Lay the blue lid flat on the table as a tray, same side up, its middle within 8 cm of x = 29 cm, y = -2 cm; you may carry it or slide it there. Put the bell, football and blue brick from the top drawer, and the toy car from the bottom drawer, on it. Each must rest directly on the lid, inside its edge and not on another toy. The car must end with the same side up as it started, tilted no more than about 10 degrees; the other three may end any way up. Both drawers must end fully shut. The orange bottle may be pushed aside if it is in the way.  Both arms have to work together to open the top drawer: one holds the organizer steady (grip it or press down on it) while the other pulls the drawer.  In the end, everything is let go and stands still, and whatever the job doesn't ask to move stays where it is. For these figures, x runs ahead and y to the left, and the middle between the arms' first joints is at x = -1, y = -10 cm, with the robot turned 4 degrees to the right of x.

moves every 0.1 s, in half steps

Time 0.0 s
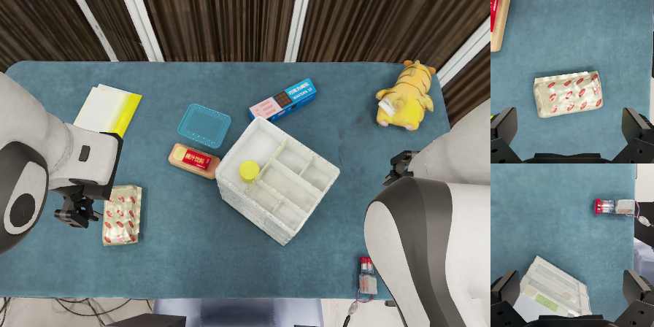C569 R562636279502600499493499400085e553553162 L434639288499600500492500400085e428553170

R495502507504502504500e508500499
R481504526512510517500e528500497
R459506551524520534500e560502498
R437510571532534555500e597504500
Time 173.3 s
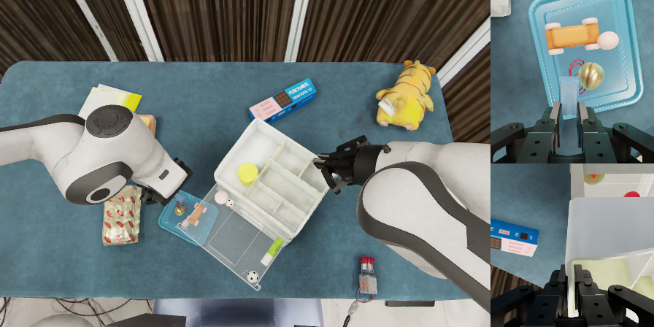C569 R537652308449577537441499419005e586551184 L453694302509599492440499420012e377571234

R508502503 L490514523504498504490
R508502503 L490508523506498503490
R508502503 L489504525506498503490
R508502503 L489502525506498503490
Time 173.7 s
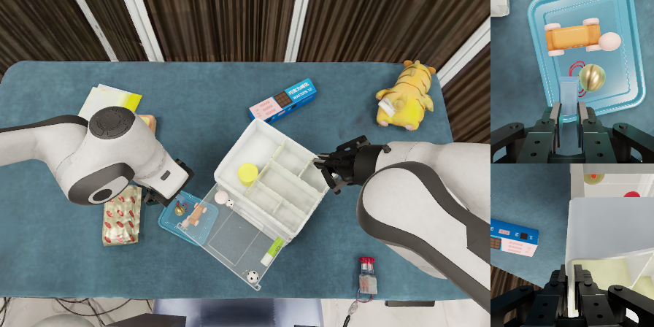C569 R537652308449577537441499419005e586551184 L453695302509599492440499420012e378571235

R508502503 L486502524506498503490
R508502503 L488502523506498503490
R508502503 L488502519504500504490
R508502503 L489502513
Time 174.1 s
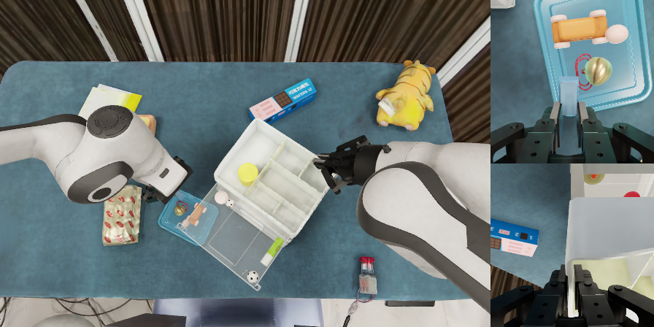C569 R537652308449577537441499419005e586551184 L453696304509599493441500419012e378571235

R508502503 L493500507
R508502503
R508502503
R508502503
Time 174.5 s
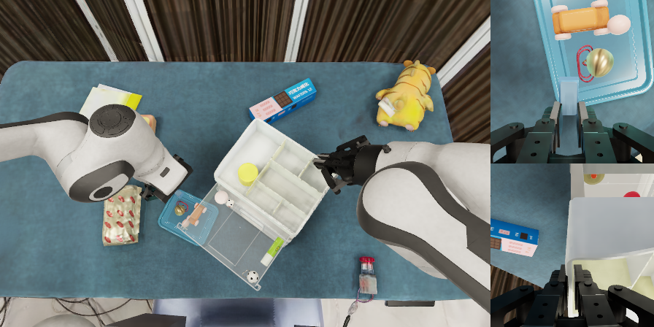C569 R537652308449577537441499419005e586551184 L451696306507600495440500420012e381569236

R508502503 L502500496
R508502503 L504500496
R508502503 L504500496
R508502503 L504500496
R508502503 L504500496
R508502503 L504500496
R508502503 L504500496
R508502503 L504510496
R508502503 L506520495
R508502503 L506528495
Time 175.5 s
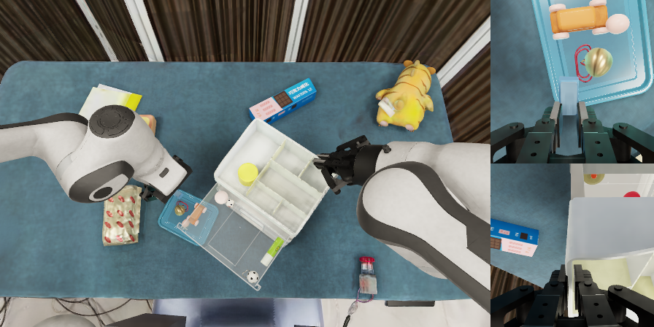C569 R537652308449577537441499419005e586551184 L451696306507600494440500420012e381569236

R508502503 L508530495
R508502503 L508524499
R508502503 L508522503
R508502503 L507520505
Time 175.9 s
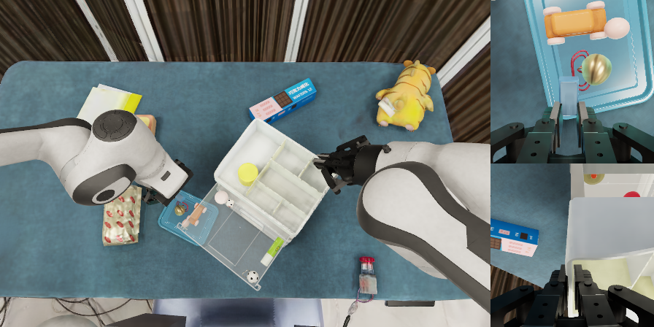C569 R537652308449577537441499419005e586551184 L452700304508599492441499420012e381570238

R508502503 L505516508
R508502503 L505518508
R508502503 L505518510
R508502503 L505516510
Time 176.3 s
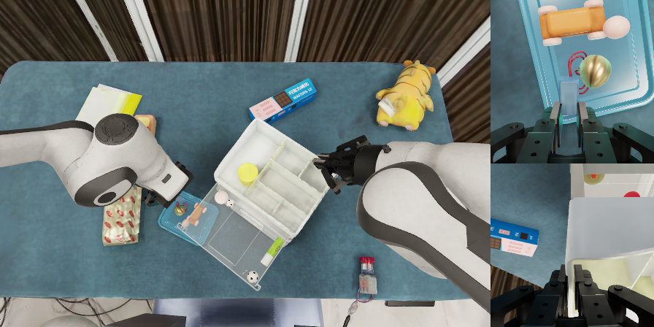C569 R537652308449577537441499419005e586551184 L451703303508599492439499421012e382570240

R508502503 L507512511
R508502503 L507508511
R508502503 L507504513504496502490
R508502503 L505502514504496502490
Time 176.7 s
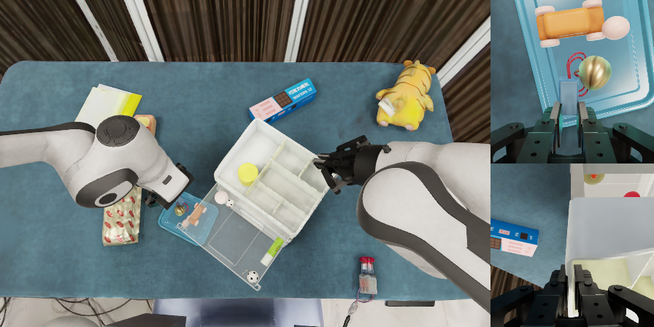C569 R537652308449577537441499419005e586551184 L452704303508599492439499421012e382571241

R508502503 L505502514504496502490
R508502503 L505502514504496502490
R508502503 L507502511
R508502503 L507502507
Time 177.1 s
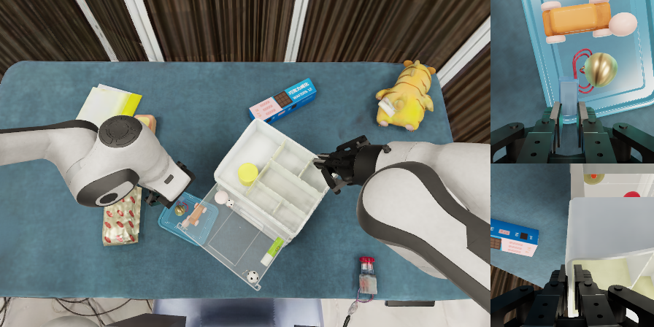C569 R537652308449577537441499419005e586551184 L452704304507600494440499420012e382571241

R508502503 L504502504
R508502503
R508502503
R508502503
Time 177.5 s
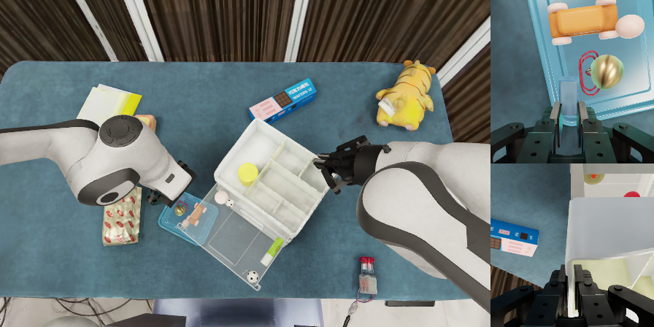C569 R537652308449577537441499419005e586551184 L453704305508600494440500420012e381572242

R508502503
R508502503
R508502503 L496500498
R508502503
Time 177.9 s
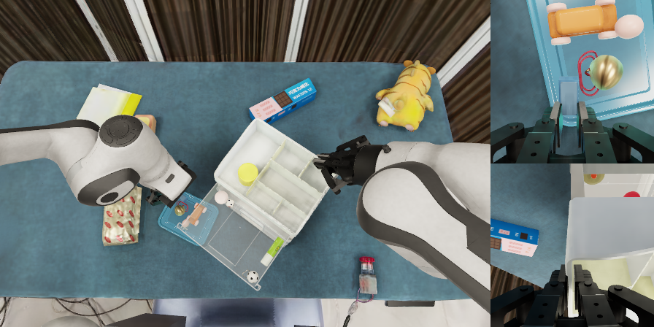C569 R537652308449577537441499419005e586551184 L453704305508600494440500420012e381572242

R508502503
R508502503
R508502503
R508502503 L500498500500500500514
R508502503 L500498500500500500514
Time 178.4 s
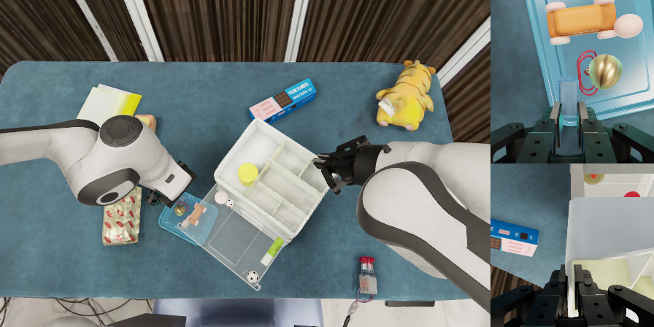C569 R537652308449577537441499419005e586551184 L452704305508600494440500420017e381572242

R508502503 L500498500500500500514
R508502503 L500498500500500500505
R508502503
R508502503
R508502503
R508502503
R508502503
R508502503
R508502503
R508502503
R508502503
R508502503 L496484500
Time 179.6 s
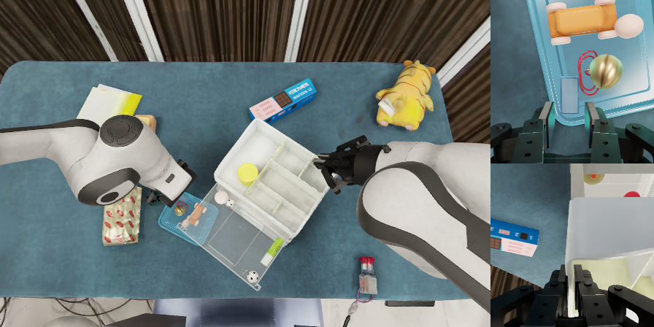C569 R537652308449577537441499419005e586551184 L453704305508600494440500420026e381572242

R508502503 L496470500
R508502503 L496442500500506496500
R508502503 L496420496499514494500
R508502503 L499404490499530488500
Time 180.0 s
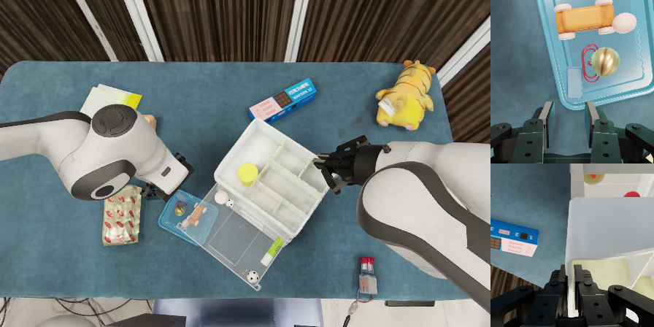C569 R537652308449577537441499419005e586551184 L452695307507600495438501422026e379571236

R508502503 L502396482498540484500
R508502503 L511400471498546480500
R508502503 L521406466498548476500
R508502503 L532416458497550472500
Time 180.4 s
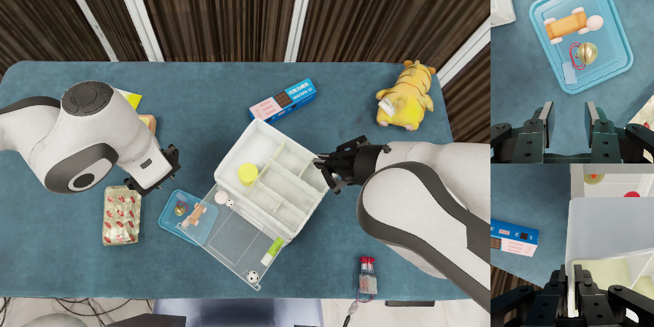C569 R537652308449577537441499419005e586551184 L450679306510599494423504436026e374570225

R508502503 L540422456495552472500
R508502503 L545430451495552470500
R508502503 L549434451495552472500e442568482
R508502503 L553438450495552472500
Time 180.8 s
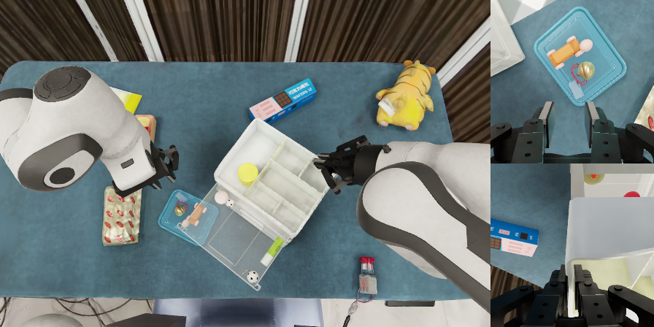C569 R537652308449577537441499419005e586551184 L454668302518598490411512457026e367577220

R508502503 L555440448495552474500
R508502503 L557446448495554474500
R508502503 L559450448497554474500
R508502503 L565458445495554474500
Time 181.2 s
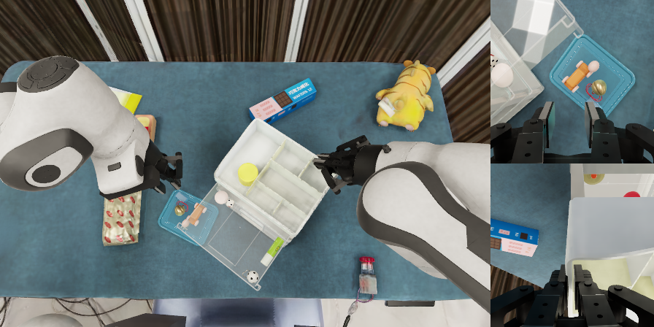C569 R537652308449577537441499419005e586551184 L460659296524596486404521479026e362584219

R508502503 L570464442496554476500
R508502503 L576472438496554476500
R508502503 L580476435496556476500
R508502503 L581480431494556477500
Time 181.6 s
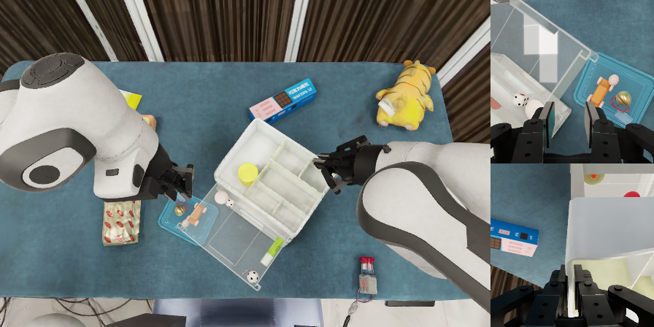C569 R537652308449577537441499419005e586551184 L467654290528594480404529503026e360589223

R508502503 L583484427494556477500
R508502503 L584490423494556477500
R508502503 L584492421494556477500
R508502503 L588498414494556477500
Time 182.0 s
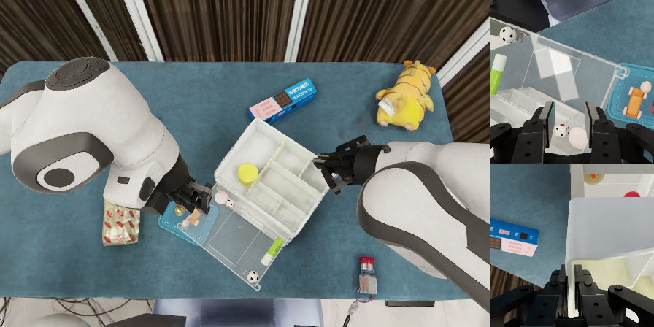C569 R537652308449577537441499419005e586551184 L477652282530591473411537527026e360593230

R508502503 L589502412494556479500
R508502503 L569504428494540483500
R508502503 L569510426492538483500e513540563
R508502503 L567514429492536483500e515538563
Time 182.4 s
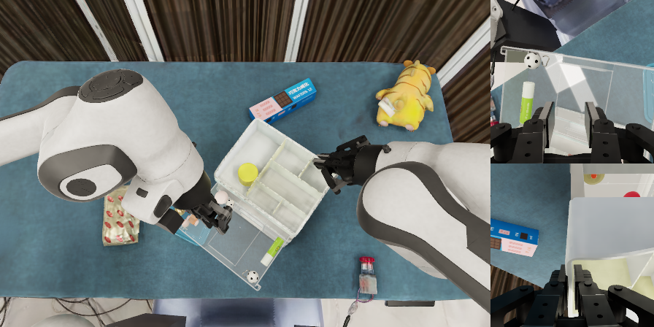C569 R537652308449577537441499419005e586551184 L486651275529590468419541542026e362596237

R508502503 L563516433492534485500
R508502503 L564518435492530485500
R508502503 L558520442493526487500
R508502503 L553520448495522486500
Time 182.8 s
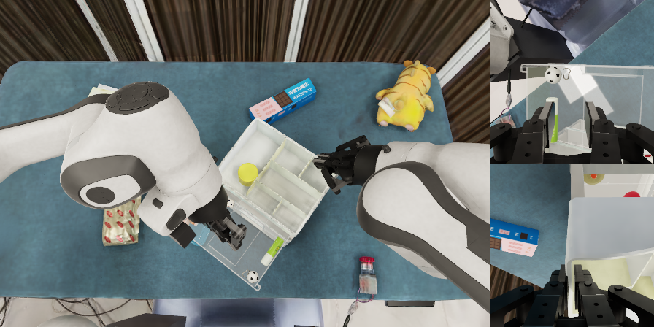C569 R537652308449577537441499419005e586551184 L493652267528588462428546552026e364598244

R508502503 L546520455495518488500
R508502503 L536522462497514490500
R508502503 L531526467497510492500
R508502503 L527528471497508492500
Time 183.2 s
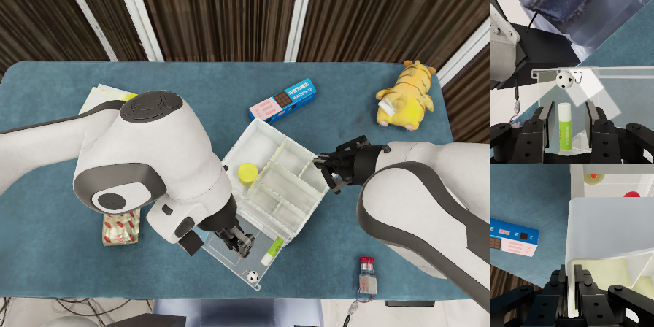C569 R537652308449577537441499419005e586551184 L496653264528588461431547555026e365599247

R508502503 L525532471497508492500
R508502503 L525532471497508494500
R508502503 L525532471497508494500
R508502503 L524526475497508494500
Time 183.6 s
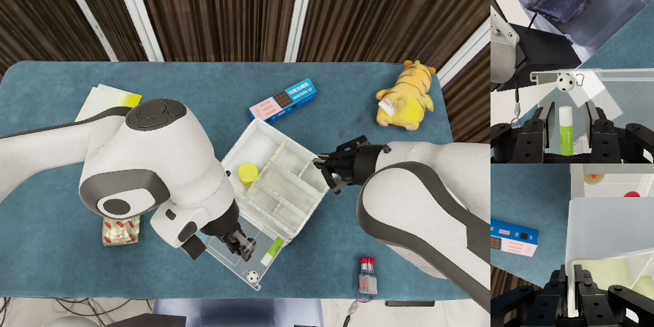C569 R537652308449577537441499419005e586551184 L497655263529587460432548555026e365599247

R508502503 L522520478497506494500
R508502503 L520518480497506494500
R508502503 L518516482497506494500
R508502503 L518516482497506494500
R508502503 L518516482497506494500
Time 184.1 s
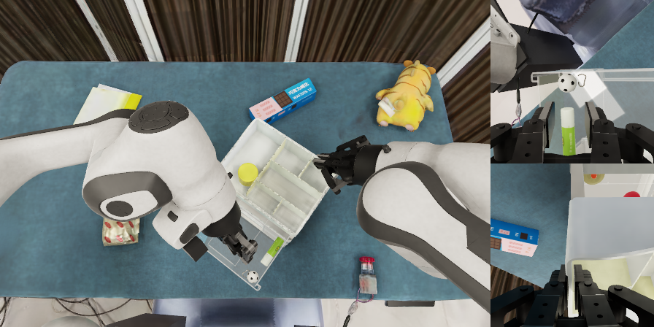C569 R537652308449577537441499419005e586551184 L498656262529587460433548556026e366600248

R508502503 L516514482498506496500
R508502503 L511508487
R508502503 L507502493
R508502503
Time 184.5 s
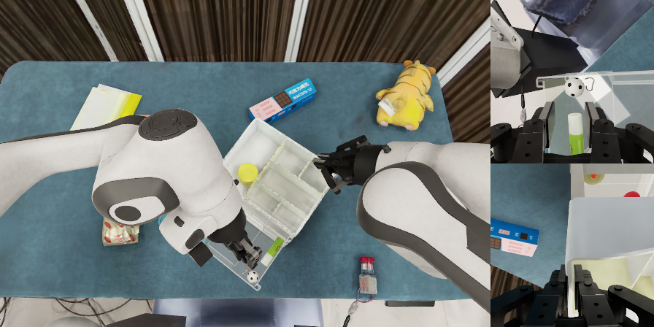C569 R537652308449577537441499419005e586551184 L500658260529586458435550557026e367600250

R508502503 L498498504
R508502503 L496498504
R508502503 L496498504
R508502503 L496500504
R508502503 L496500504
R508502503 L496500504
R508502503 L496500504
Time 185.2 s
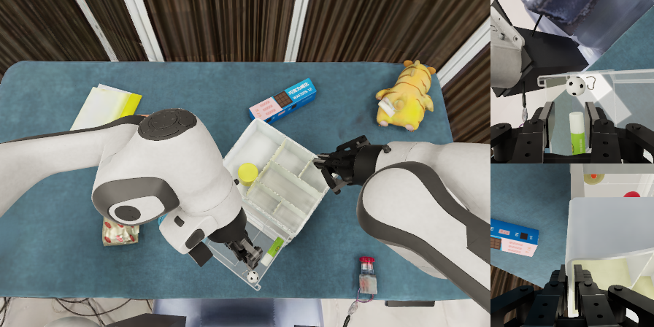C569 R537652308449577537441499419005e586551184 L500658260530586458435550557026e367601250

R508502503 L496500504
R508502503 L496500502
R508502503
R508502503
R508502503
R508502503
R508502503 L502510496
R508502503 L503518492
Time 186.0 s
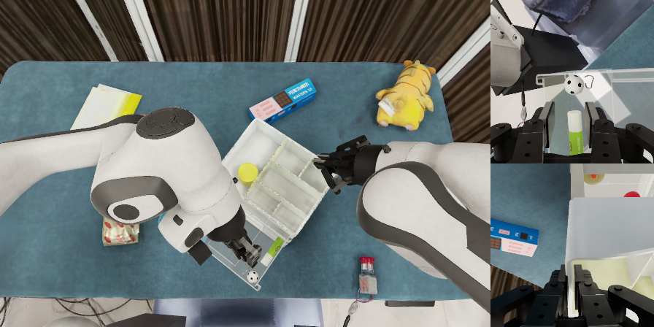C569 R537652308449577537441499419005e586551184 L500658260530586459435550557026e366601250

R508502503 L507526489
R508502503 L510532485
R508502503 L514534480500498500500
R508502503 L518534480
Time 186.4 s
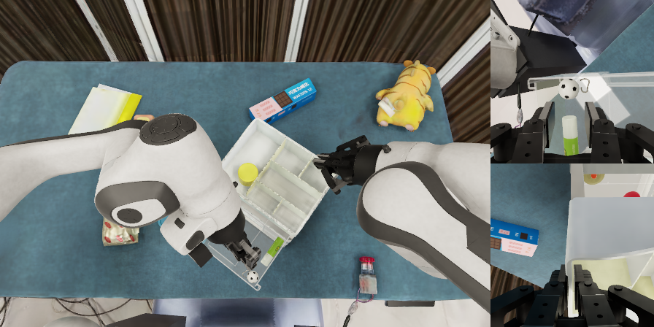C569 R537652308449577537441499419005e586551184 L500662259530586458435550557026e366602250

R508502503 L518530480
R508502503 L516528480
R508502503 L516526482
R508502503 L514526482
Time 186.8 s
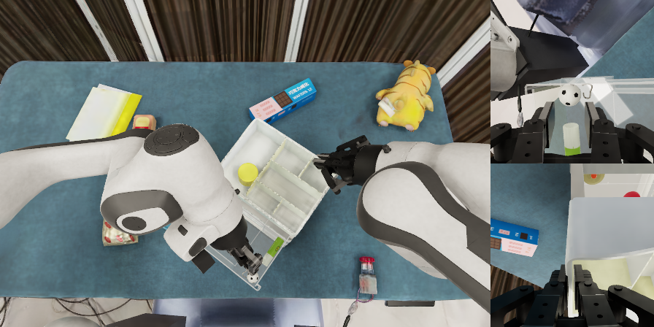C569 R537652308449577537441499419005e586551184 L501665257530586458436551557026e366602250

R508502503 L514526484
R508502503 L513526487
R508502503 L511526489e511494513
R508502503 L509528491500496504500e511494511
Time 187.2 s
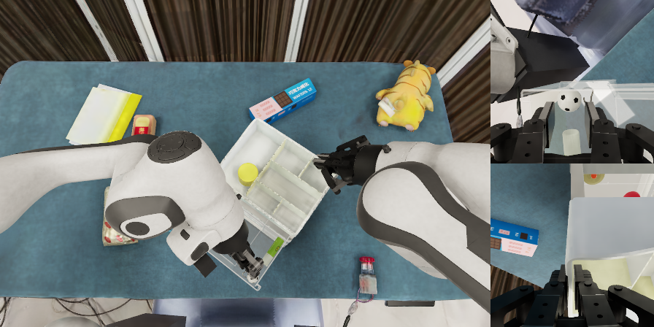C569 R537652308449577537441499419005e586551184 L501667256530585458436551558026e367603251

R508502503 L509526491500496504500
R508502503 L511524491500494504500
R508502503 L511518491500494504500
R508502503 L509514493500494504500
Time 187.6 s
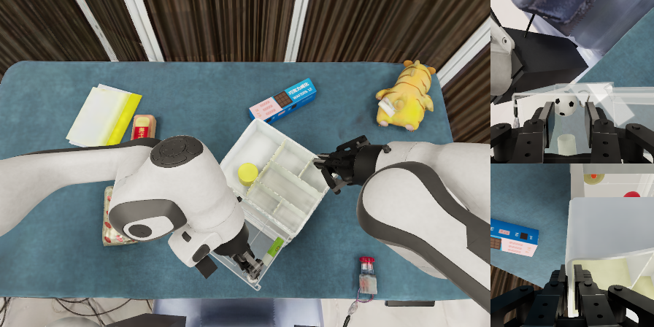C569 R537652308449577537441499419005e586551184 L501670256530586458436551558026e367604252

R508502503 L509510493500494504500
R508502503 L510508495500494504500
R508502503 L510508495500494504500
R508502503 L508508495500494504500
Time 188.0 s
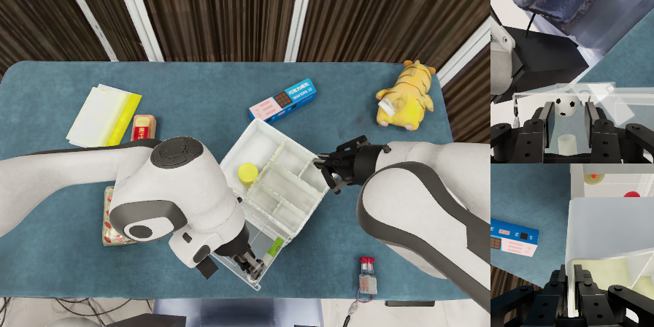C569 R537652308449577537441499419005e586551184 L502670255531585458436551557026e367604252

R508502503 L506508495
R508502503 L504508496
R508502503 L504508496
R508502503 L502506496
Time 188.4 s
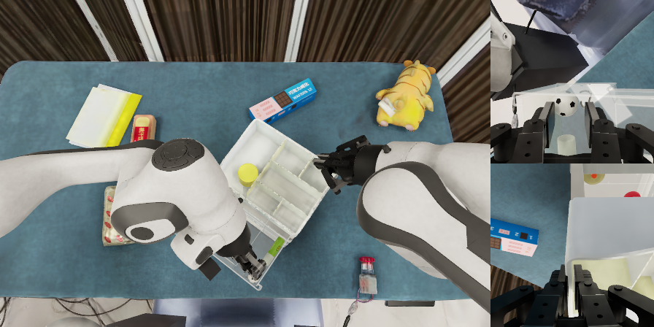C569 R537652308449577537441500419005e586551184 L503671255531586459434550556026e367603252

R508502503 L502506496
R508502503 L500502496
R508502503
R508502503 L498502496
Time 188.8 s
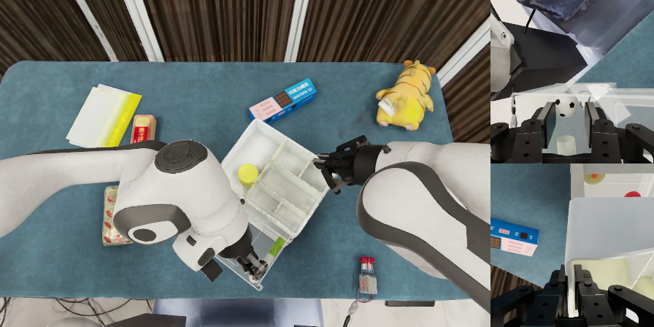C569 R537652308449577537442500419005e586551184 L503671255530586459434550556026e368602253

R508502503500506498495 L496502498
R508502503500506498495 L496502498
R508502503500506498495 L496502498
R508502503500506498495 L496502498
R508502503500506498495 L496502498
R508502503500506498495 L496500498
R508502503500506498495 L496500498
R508502503500506498495 L492500501
R508502503500506498495 L488502503
R508502503500506498495 L485500508
R508502503500506498495 L481500510
R508502503500506498495 L477500512
R508502503500506498495 L475500515
R508502503500506498495 L472500517
R508502503500506498495 L468500519
R508502503500506498495 L466500522
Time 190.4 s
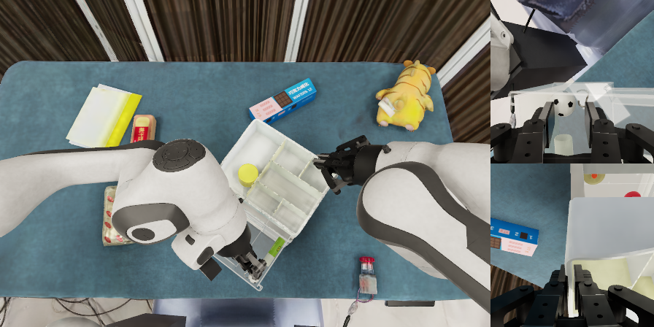C569 R537652308449577537442500419005e586551184 L502671256531586459433550555026e368602252

R508502503500506498495 L462500524
R508502503500506498495 L464492526
R508502503500506498495 L468486525
R508502503500506498495 L470478525506506499500e480516480
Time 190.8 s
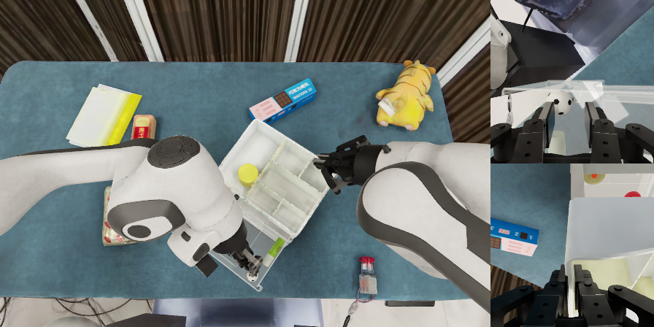C569 R537652308449577537442500419005e586551184 L500671257531586460433549555026e367602250

R508502503500506498495 L476472523512506499500e480514478
R508502503500506498495 L482464520522506496500
R508502503500506498495 L488458521529504491500
R508502503500506498495 L492462519525502491500
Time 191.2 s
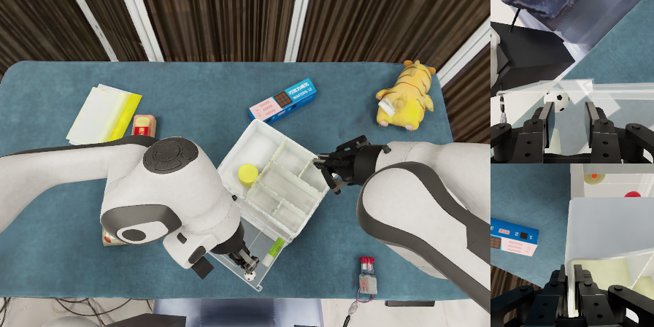C569 R537652308449577537442500419005e586551184 L499669258528589465434545560026e366601249

R508502503500506498495 L492468515517500490500
R508502503500506498495 L495474515509498491500
R508502503500506498495 L498478516505498491500
R508502503500506498495 L500478516505498491500
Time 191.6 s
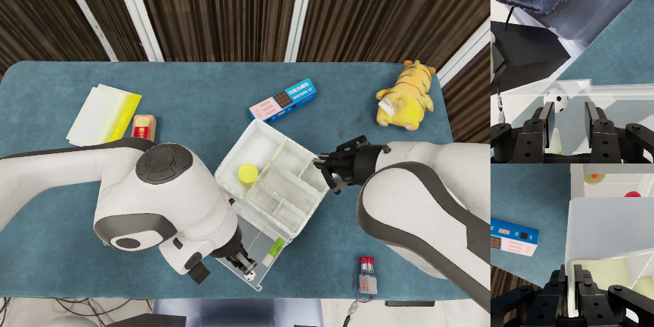C569 R537652308449577537442500419005e586551184 L498668258529591469434542562026e364600246

R508502503500506498495 L500478516505498491500
R508502503500506498495 L499478514505498491500
R508502503500506498495 L501482510503500494500
R508502503500506498495 L502488502
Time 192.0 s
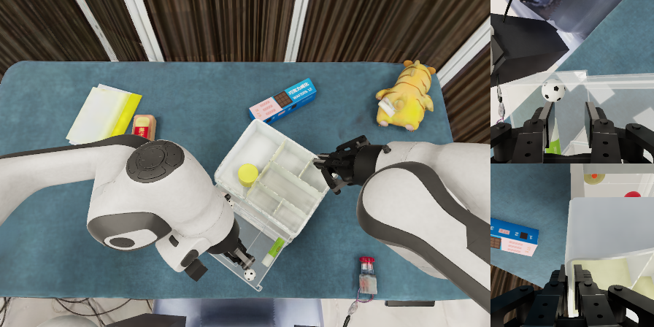C569 R537652308449577537442500419005e586551184 L498666261531591472434542562026e363601244

R508502503500506498495 L502494498
R508502503500506498495 L500500496
R508502503500506498495 L498502496
R508502503500506498495 L498504498
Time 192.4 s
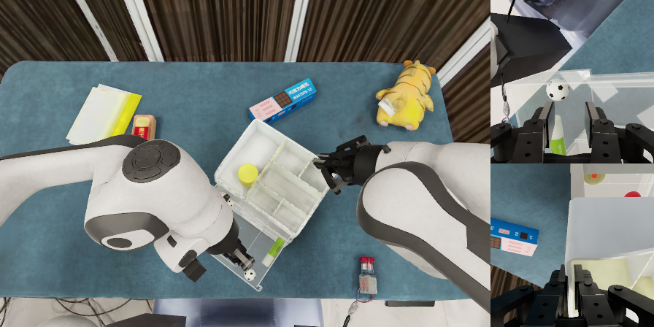C569 R537652308449577537442500419005e586551184 L498665260532590472435543563026e362603244

R508502503500506498495
R508502503500506498495
R508502503500506498495
R508502503500506498495
R508502503500506498495 L508506495500500500506
R508502503500506498495 L513510489500498500506
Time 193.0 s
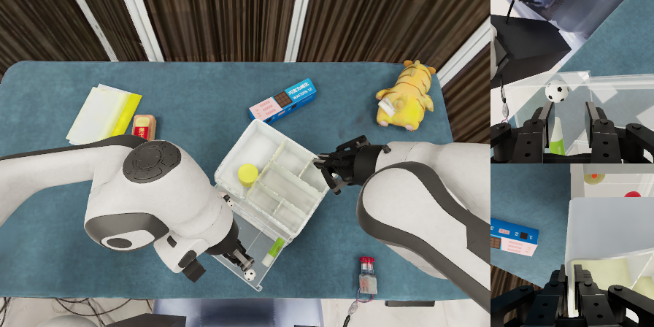C569 R537652308449577537442500419005e586551184 L497665260532590471435543563027e362603244

R508502503500506498495 L520514482498498500505
R508502503500506498495 L526518477
R508502503500506498495 L530520477
R508502503500506498495 L530520477498494500500
